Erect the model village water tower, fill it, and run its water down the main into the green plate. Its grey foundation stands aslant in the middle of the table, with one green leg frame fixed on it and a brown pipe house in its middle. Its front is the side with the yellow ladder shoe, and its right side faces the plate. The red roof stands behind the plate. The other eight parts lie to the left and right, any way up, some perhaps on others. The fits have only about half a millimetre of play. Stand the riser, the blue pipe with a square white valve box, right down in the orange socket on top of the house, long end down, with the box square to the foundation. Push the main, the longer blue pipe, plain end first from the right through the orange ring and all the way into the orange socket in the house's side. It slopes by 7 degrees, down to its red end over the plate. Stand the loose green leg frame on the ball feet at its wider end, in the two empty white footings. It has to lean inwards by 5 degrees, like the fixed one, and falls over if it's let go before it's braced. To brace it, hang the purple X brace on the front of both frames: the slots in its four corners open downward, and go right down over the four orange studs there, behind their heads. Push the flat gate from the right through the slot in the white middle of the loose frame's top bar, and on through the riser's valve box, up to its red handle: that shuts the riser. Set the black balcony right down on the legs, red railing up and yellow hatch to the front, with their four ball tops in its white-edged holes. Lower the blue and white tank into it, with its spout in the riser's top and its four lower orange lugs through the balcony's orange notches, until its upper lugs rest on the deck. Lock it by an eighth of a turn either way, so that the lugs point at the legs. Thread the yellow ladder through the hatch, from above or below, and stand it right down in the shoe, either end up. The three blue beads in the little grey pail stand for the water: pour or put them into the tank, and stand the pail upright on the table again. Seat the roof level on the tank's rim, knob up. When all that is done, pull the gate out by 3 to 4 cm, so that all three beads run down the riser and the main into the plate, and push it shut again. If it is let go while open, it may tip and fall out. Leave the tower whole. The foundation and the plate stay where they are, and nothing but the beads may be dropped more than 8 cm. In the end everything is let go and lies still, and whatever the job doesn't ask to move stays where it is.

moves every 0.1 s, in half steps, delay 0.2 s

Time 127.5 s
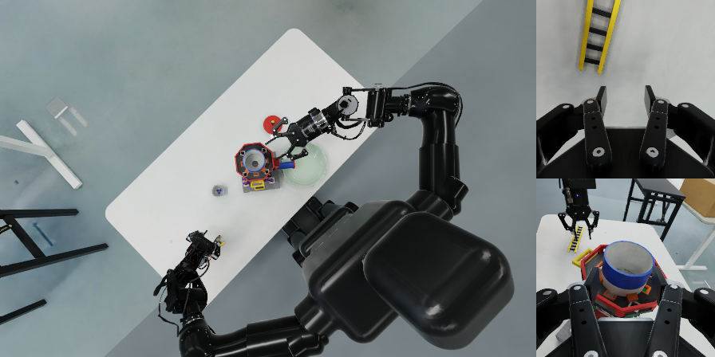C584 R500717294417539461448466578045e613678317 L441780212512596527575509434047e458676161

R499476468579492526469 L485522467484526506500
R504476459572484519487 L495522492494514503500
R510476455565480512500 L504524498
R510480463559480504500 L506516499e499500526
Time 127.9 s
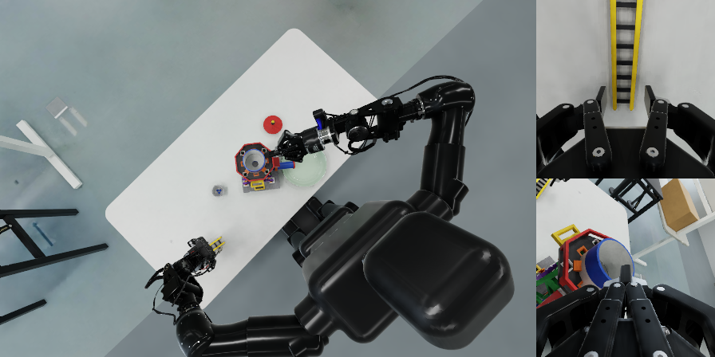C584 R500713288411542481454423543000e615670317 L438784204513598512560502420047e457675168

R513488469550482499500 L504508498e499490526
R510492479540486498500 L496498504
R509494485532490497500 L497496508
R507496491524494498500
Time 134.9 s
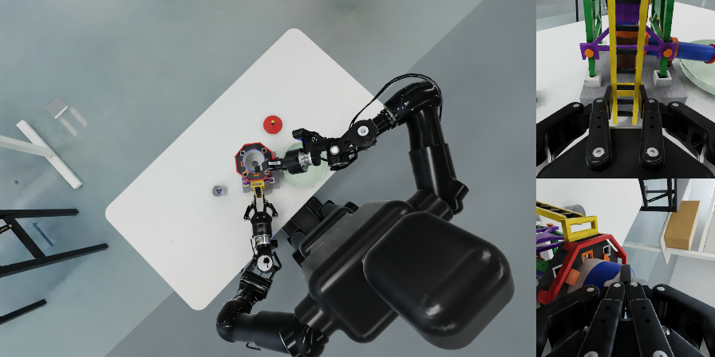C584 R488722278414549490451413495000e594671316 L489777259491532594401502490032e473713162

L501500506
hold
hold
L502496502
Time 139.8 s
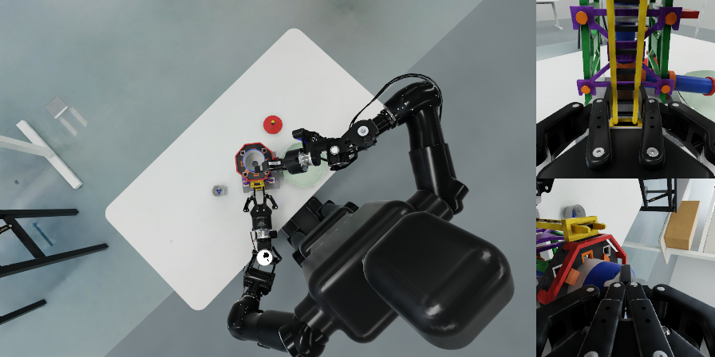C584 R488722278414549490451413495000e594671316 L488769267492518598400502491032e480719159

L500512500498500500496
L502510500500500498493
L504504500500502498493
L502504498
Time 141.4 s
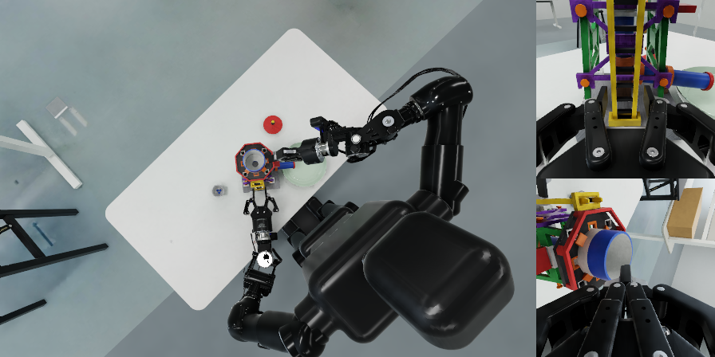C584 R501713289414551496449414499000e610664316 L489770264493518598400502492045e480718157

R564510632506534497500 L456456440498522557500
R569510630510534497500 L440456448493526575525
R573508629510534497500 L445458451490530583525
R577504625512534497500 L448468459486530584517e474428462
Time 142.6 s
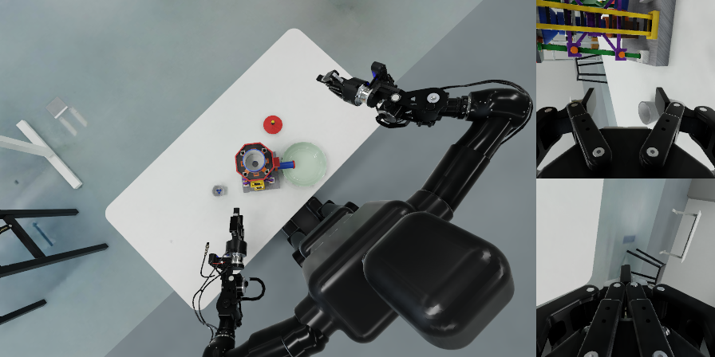C584 R542715357437551559453415523000e639660307 L469761243495544590508411544070e467691143

R519492524502508502500 L490524517497512587500
R509496513 L480542516492506583500
R503496506 L469560515488500582500
R500496504 L464566518483496574500e532580541
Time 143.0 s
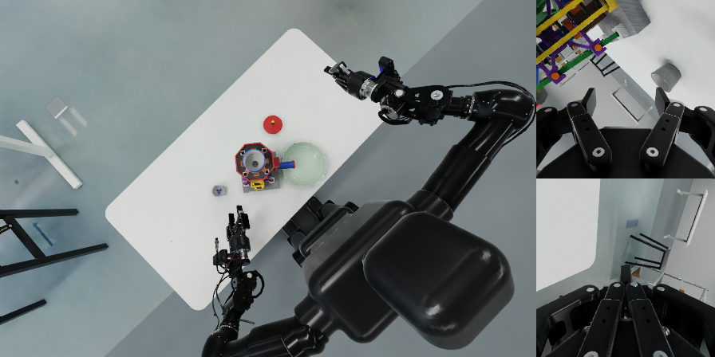C584 R546715362441551563454415525000e640660306 L466766245479540589557431545070e468697147

R500494502 L464570518483494566500e548586535
R500494502 L466564518484490558500
R498496502 L472554521485490550500
R498496502 L479530532491494533500
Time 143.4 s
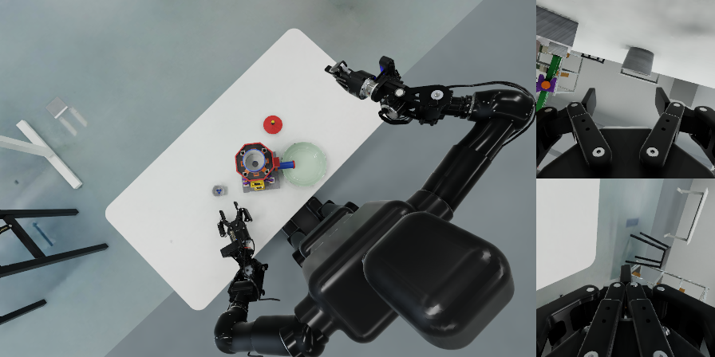C584 R547715362441551563454415525000e640660306 L456780249454531583583482553070e474712157

L480518538496498520500e537538530
L483508534499500510500e532530515
L490514517
L499510508
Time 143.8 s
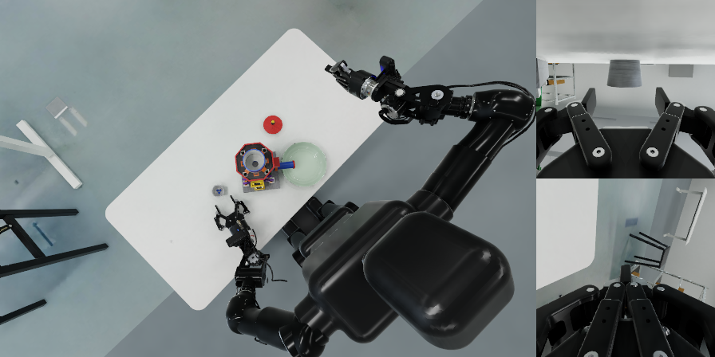C584 R547714362441550563454415525000e641660306 L451784255446525581583499556070e480719164

L500504504
hold
hold
hold
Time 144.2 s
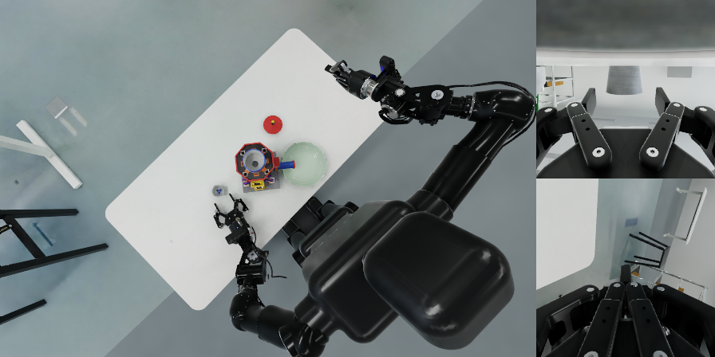C584 R547714363441550563454415525000e641660306 L451786256447526580583499556070e481721165

L497500510
L494500519
L488502525
L486504525e519516510
L488504519e522516504
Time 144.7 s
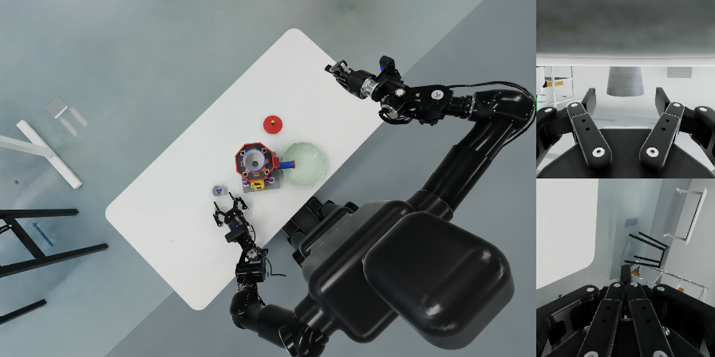C584 R547714363441550563454415525000e641660306 L450786259447526580583499556070e482722167

L493510511
L497512508
L493506513
L491502515
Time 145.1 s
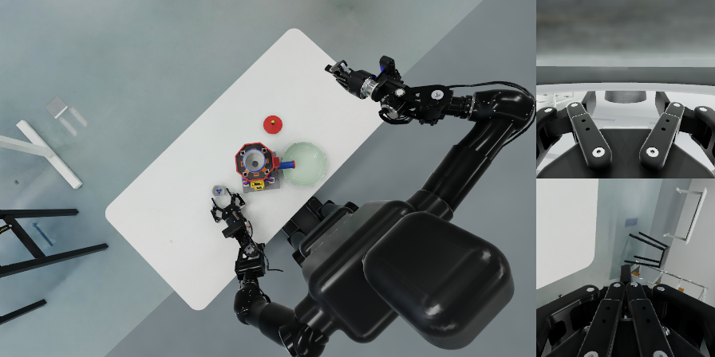C584 R547714363441550563454415525000e641660306 L448787262447526580583499556070e485724169

L493500513e515510505
L495502511e518510502
L498510504
L500508502498502500460
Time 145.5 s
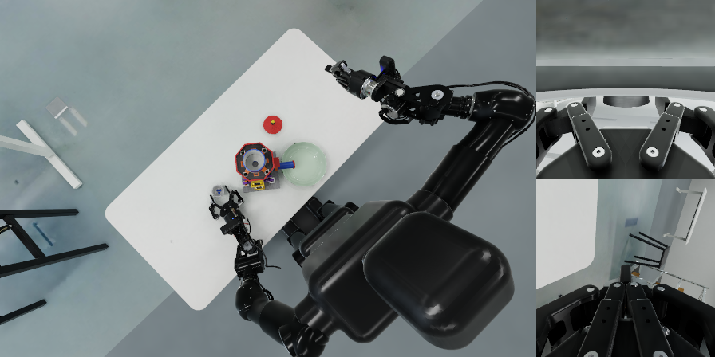C584 R547714363441550563454415525000e641660306 L446787265446525581583499556070e486725171

L500502502500502500460
L500500500500500500460
L500500498500500500460
L500500498500500500460
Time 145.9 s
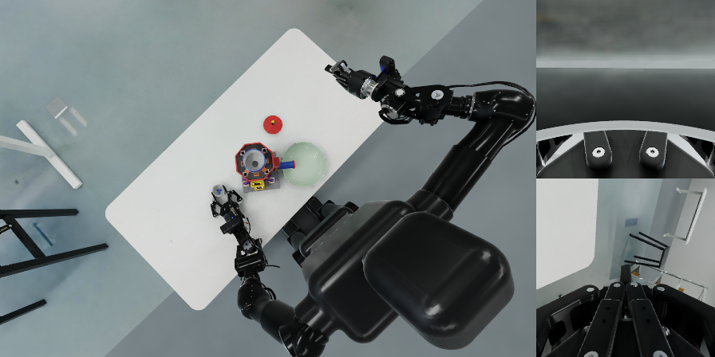C584 R547714363441550563454415525000e641660306 L446788265447526581584499555051e487725172

L500502498500500500460
L500502498
hold
hold
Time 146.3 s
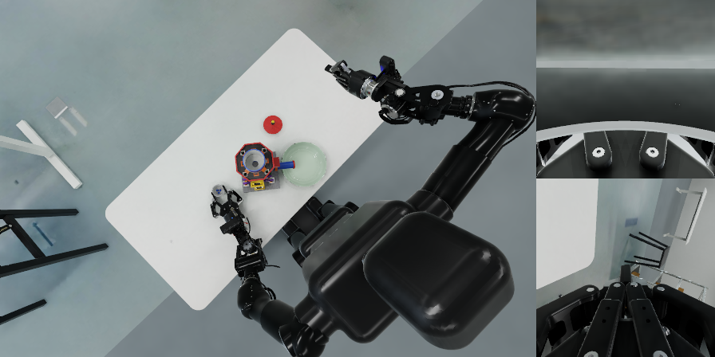C584 R547714363441550563454415525000e641660306 L446788265447526581584499555051e487725171

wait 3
L500488500
L500476500
L494456505
L491444507502504500490
L484422520504510496490
L473404529505514491490
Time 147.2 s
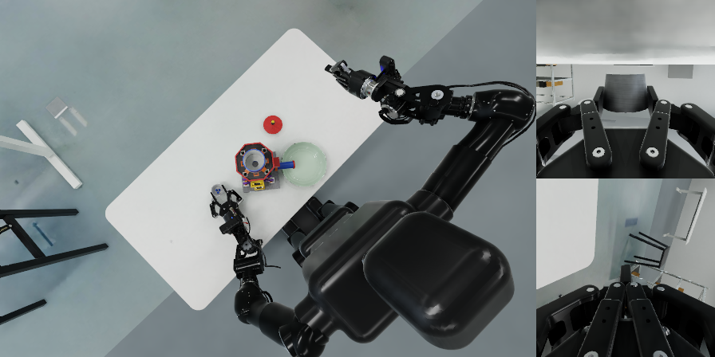C584 R547714363441550563454415525000e641660306 L446781266448526581584498554051e483722167

L477386530507516491490
L484382526505518489490
L498380516503518488490
L503378508501516488490
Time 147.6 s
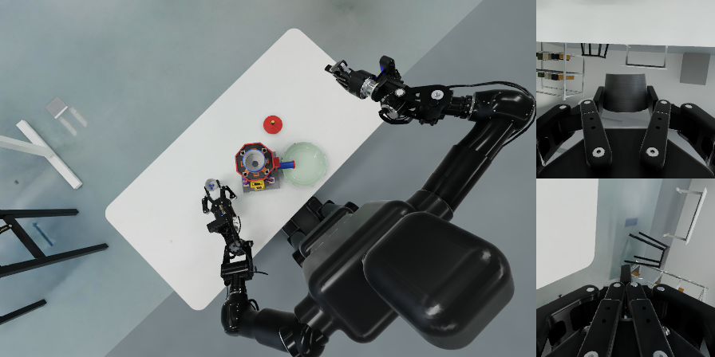C584 R547714363441550563454415525000e641660306 L444763271460529587588488545051e474713161

L516382500495516488490
L524384498491516491490
L535386505494516499490
L544390514498516504490
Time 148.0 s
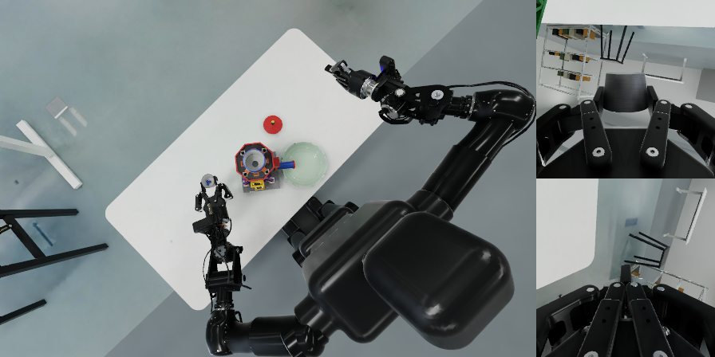C584 R547714363441550563454415525000e641660306 L447741271473536589591479536051e467701155

L557400524503518506490
L563408532507520507490
L576418535509522505490
L584426534508522501490
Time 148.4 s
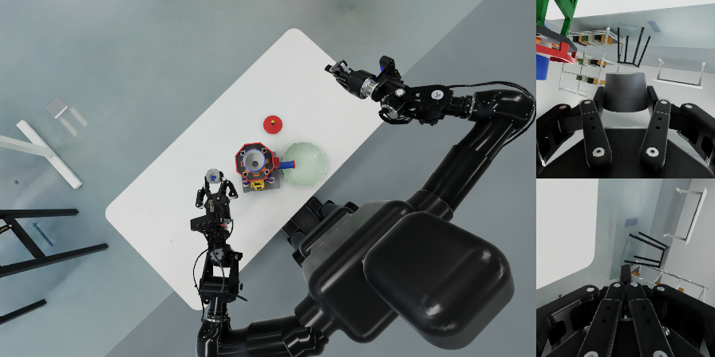C584 R547714363441550563454415525000e641660306 L458722275483536592595482525051e463693155

L596440533508520495490
L602450530507520493490
L611468523505520485490
L614482519502518480490
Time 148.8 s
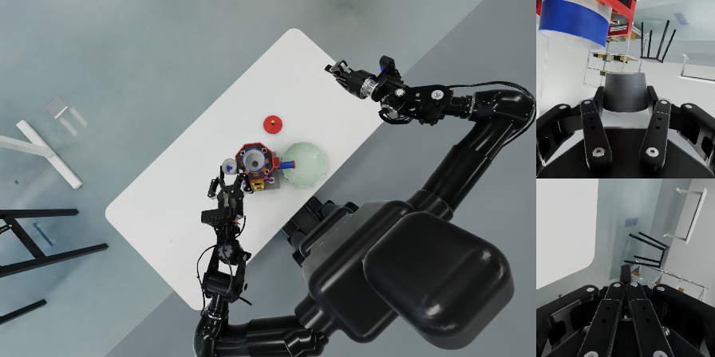C584 R547714363441550563454415525000e641660306 L475711281496532595597478511051e462693160

L612502511492514465490
L607512507487512453490
L569508505484508445490
L534504503482506438490
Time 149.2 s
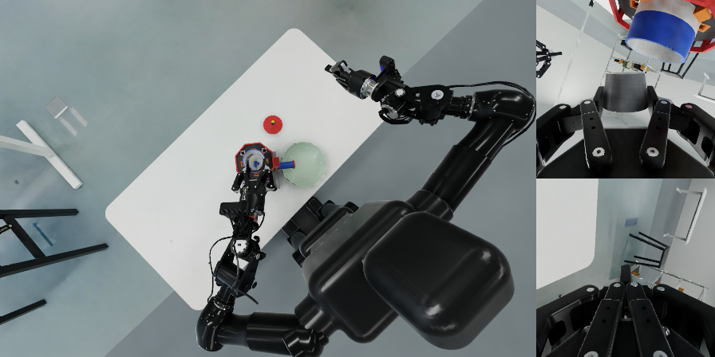C584 R547714363441550563454415525000e641660306 L494711283511535593591460504051e462697166

L500498504482500441490
L489496507484500445490e496490500
L487496507490500457490e494490501
L482496506491498467490
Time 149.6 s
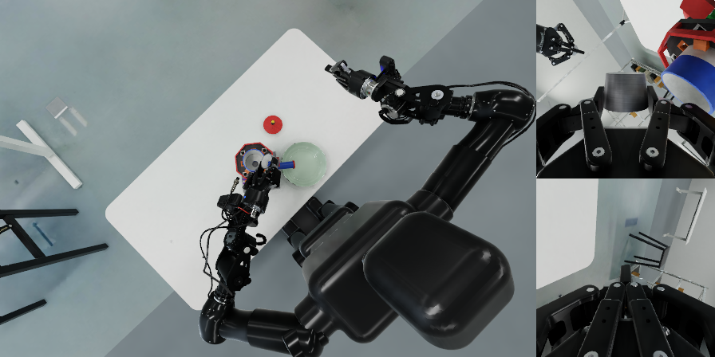C584 R547714363441550563454415525000e641660306 L501712283530537588566425509051e463699168

L490496503494500477490
L492496503497500486490
L498496502499500494490
L500496502
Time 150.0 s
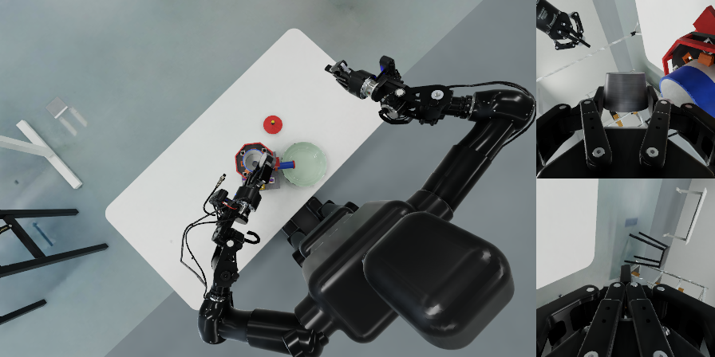C584 R547714363441550563454415525000e641660306 L498712284538535586548413515051e463698169

L500496500
L500496500
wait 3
L498500500497500494490
L496500502497500486490
L490502505494500477490
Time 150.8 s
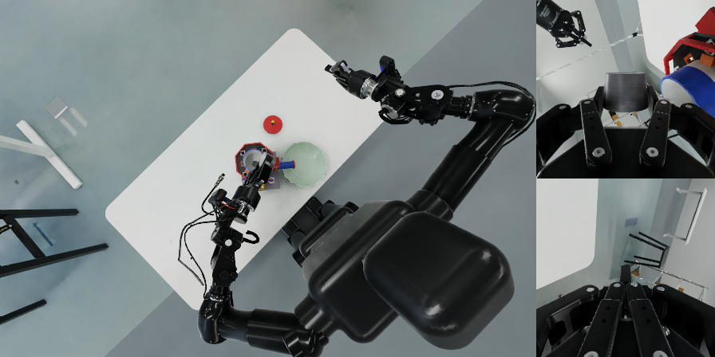C584 R547714363441550563454415525000e641660306 L498711284539535585545412515051e463698169

L488504505491500471490
L486506505491500467490
L486506505491500467490
L486506505489498467490
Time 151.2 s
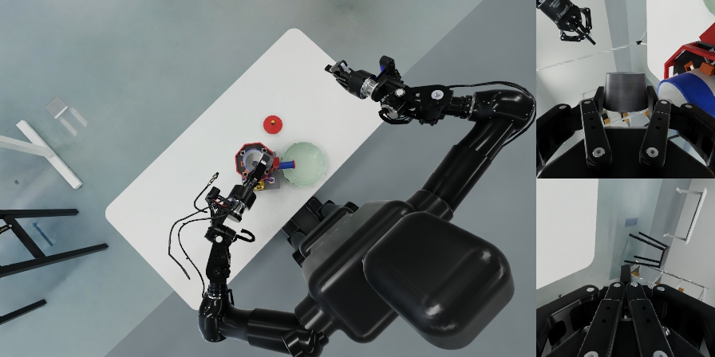C584 R547714363441550563454415525000e641660306 L496712285546531583527406520051e463699170

L488506505489498467490
L490504505491500467490
L492502503491500467490
L492500503489500467490
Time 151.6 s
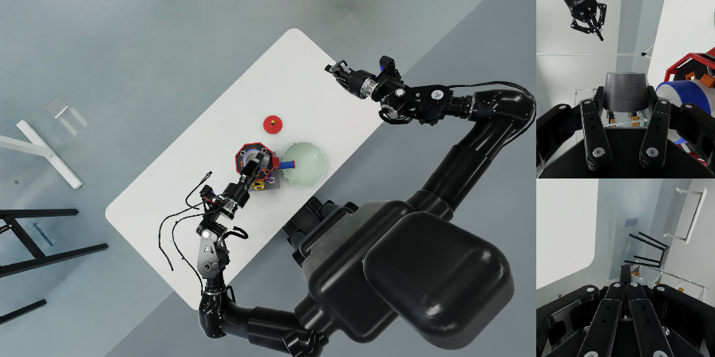C584 R547714363441550563454415525000e641660306 L494712285552525582503404527051e464700172

L494500503489500469490
L492498505491500471490
L494498505491502473490e493486513
L496500502494500480490e491482509
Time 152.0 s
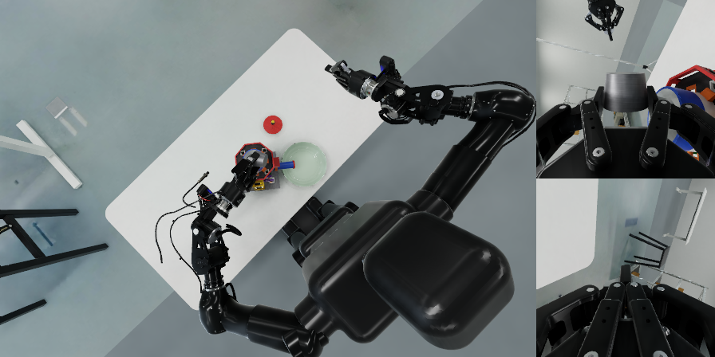C584 R547714363441550563454415525000e641660306 L492711286557517580481408534051e464700173

L494500503497500488490
L496500500
hold
hold
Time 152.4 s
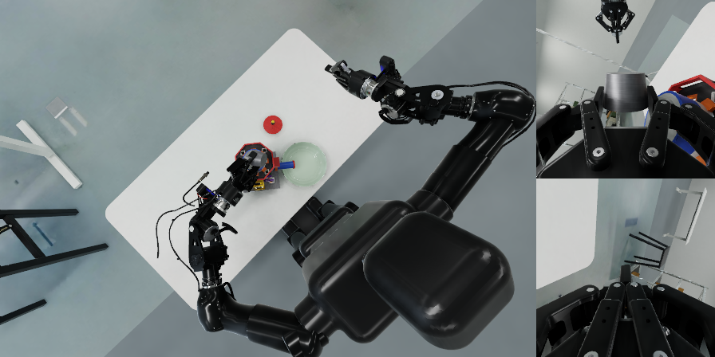C584 R547714363441550563454415525000e641660306 L491711286559514580471411536051e463699175

hold
hold
hold
hold
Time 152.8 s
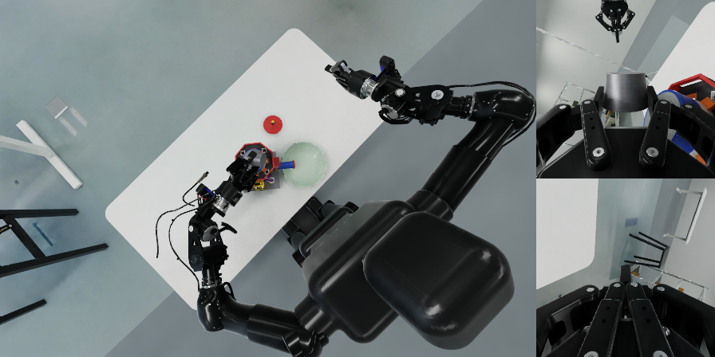C584 R547714363441550563454415525000e641660306 L491712286559514579471412537051e463699175

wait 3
L500488500
L498476500
L468480497506494518490
L439492494511488531490
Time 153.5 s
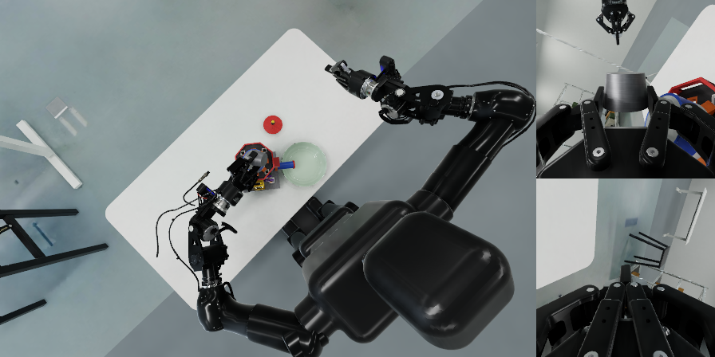C584 R547714363441550563454415525000e641660306 L492710286560513579471412537051e463698175

L414508486513486549490
L407522479510488561490e488472465
L399548474503490572490e491470467
L395568472498490581490
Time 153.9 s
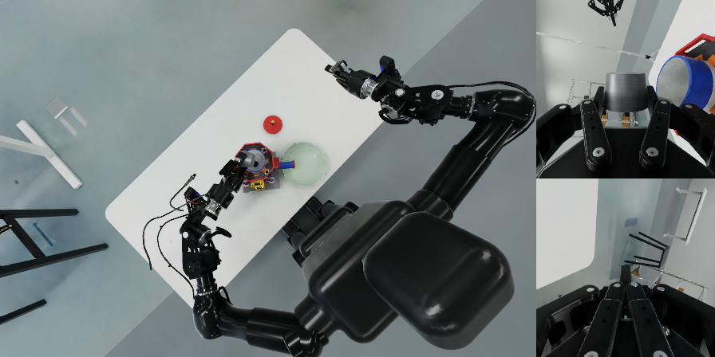C584 R547714363441550563454415525000e641660306 L478711284547525584500404528051e461694170

L397584478491486575490
L400592484487482568490
L406598485488478561490
L408598485492472557490
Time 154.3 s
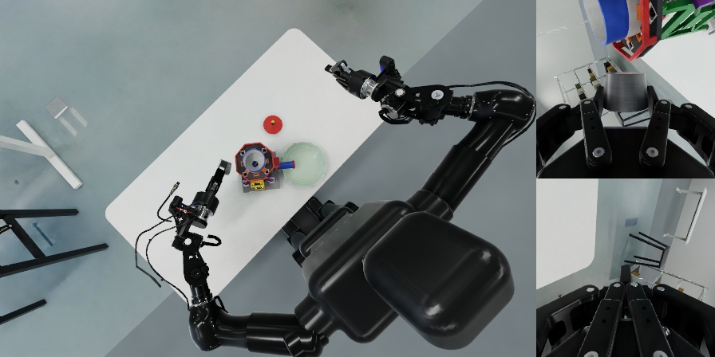C584 R547714363441550563454415525000e641660306 L457728280519549585548420536051e461693166

L421606474495468553490
L432612467499468552490
L455624452499472552490
L474630440497474553490
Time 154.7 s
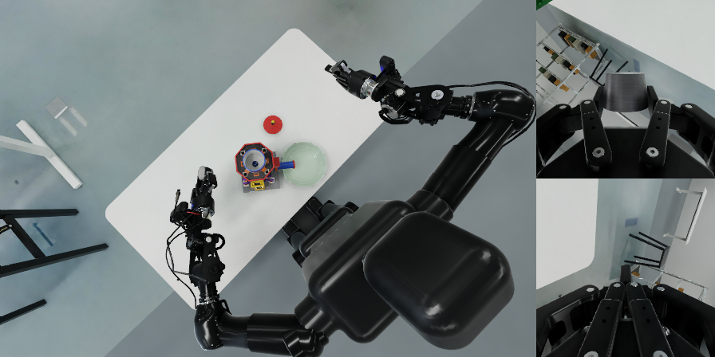C584 R547714363441550563454415525000e641660306 L441745277483551584566443549051e463697164

L508628441493484553490
L531620449491494555490
L552594475493506549490
L563576490492510545490
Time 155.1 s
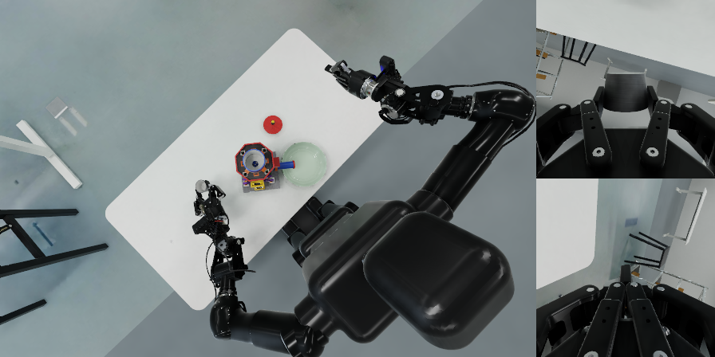C584 R547714363441550563454415525000e641660306 L437770266449536578577479560051e472711165

L548554501497510530490
L532550503499506512490
L510534501
L508526501e531524507
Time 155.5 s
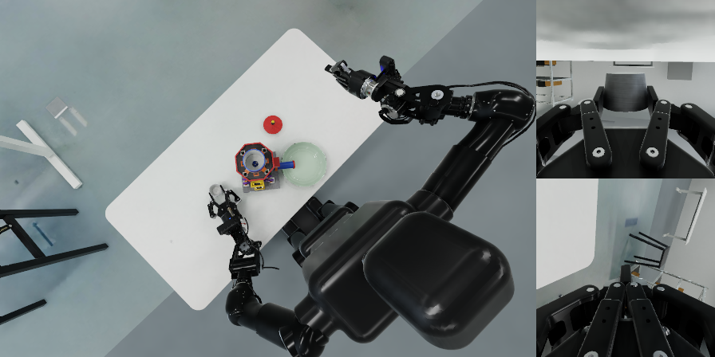C584 R547714363441550563454415525000e641660306 L445782265447526581583499555051e480720170

L504514500e522516498
L503512494
L502506496
hold
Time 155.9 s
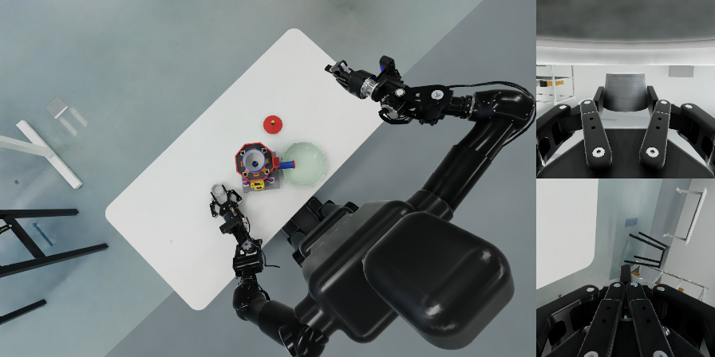C584 R547714363441550563454415525000e641660306 L446786266447526581583499555051e484723172

L500504496
L500508496
L500510496
L500510498
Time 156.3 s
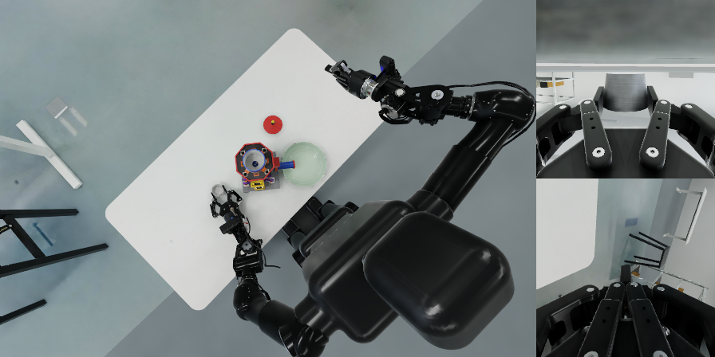C584 R547714363441550563454415525000e641660306 L446786265447526581584499555051e484724172

L500506500e514510499
Le512508497
L502504496
L502504496
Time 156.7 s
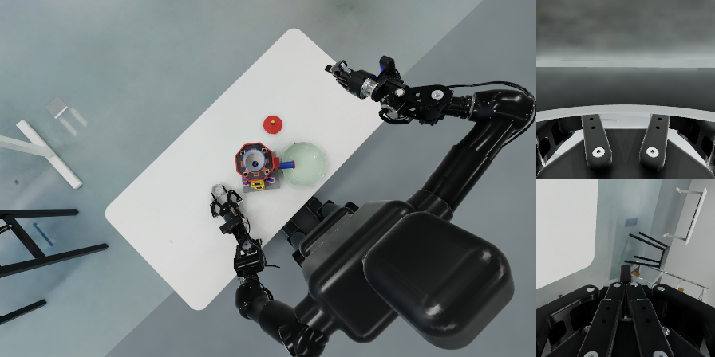C584 R547714363441550563454415525000e641660306 L446787265447526581583499555051e486725172

hold
hold
hold
R492508497504496496537 L500500500500500500520
R483518492505490491537 L500500500500500500520
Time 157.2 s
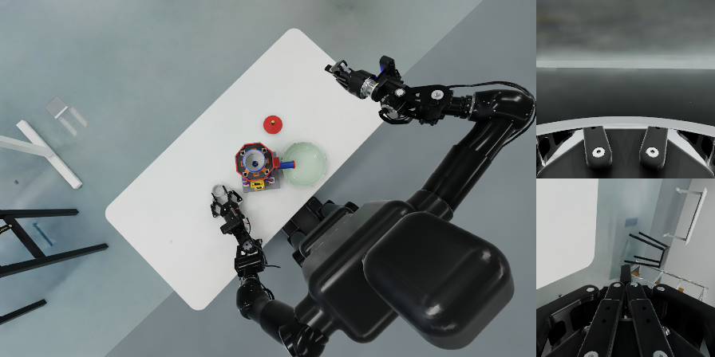C584 R547714363441550563454415525000e640660306 L446788265447526581583499555051e486725172

R470538483506482481528 L500500498500500500518
R462552478510476475509
R447572471519464468500 L507496489
R438588466524458461500 L514492482e509504469
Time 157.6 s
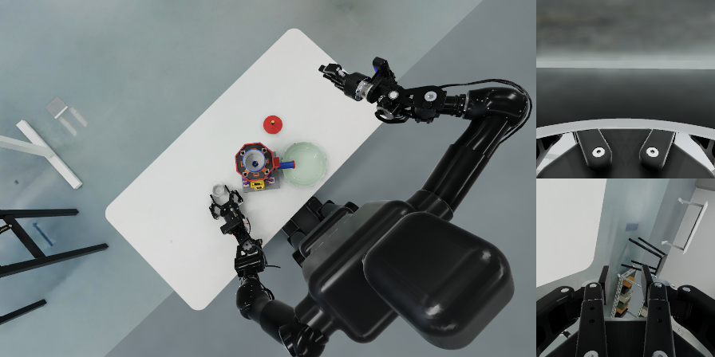C584 R541720360440553560443419514036e634661309 L446788265447526581583499555070e487725170

R434608458532450455500 L524490461e509500447
R427614453538442454500 L531490445
R432620441536440454500 L516474436504494483500
R437618432534440456500 L497458434509488471500
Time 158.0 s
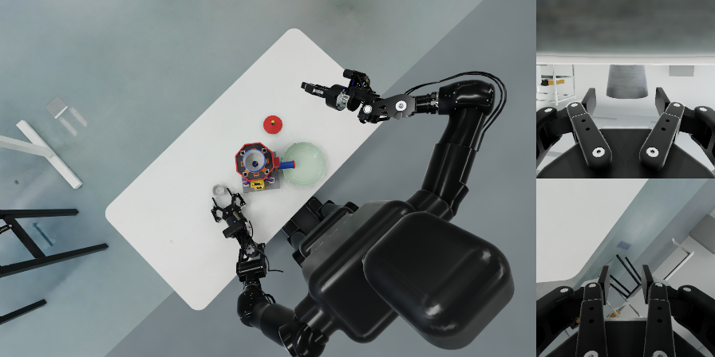C584 R529736354437557553425437478036e622665315 L450785261447525581584499555070e487724164

R445612431534440456500 L465418447525482451500
R451608433534444454500 L446394463538478436500
R456592442530452463500 L428374479548474437500e490458439
R455576448527458471500e422542482 L424378485552472440500e501472454
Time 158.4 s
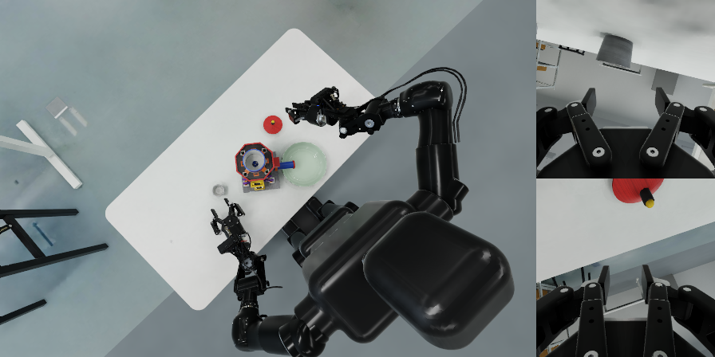C584 R517759341437565541429473434036e601672317 L447773250447530579572468561070e484718149

R463560472520474480500e444542482 L428382481557468442500
R464550483511484489500 L431382475557468446500
R474532499506492497500 L443382474555472448500
R484524502 L453384473553474448500
